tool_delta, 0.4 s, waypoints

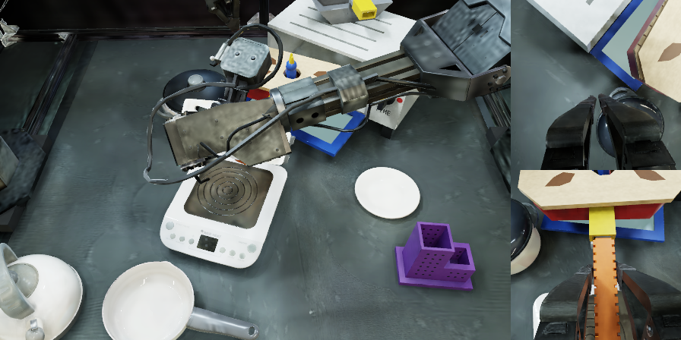R -5 454 446, 34 62 71, 89 2 -45, 21. L -46 408 657, 34 94 4, 14 -1 -99, 1. Camera 559, -2 77 63, 100 2 0

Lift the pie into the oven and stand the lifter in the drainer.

R494494525492501507479 L500500500501500500501
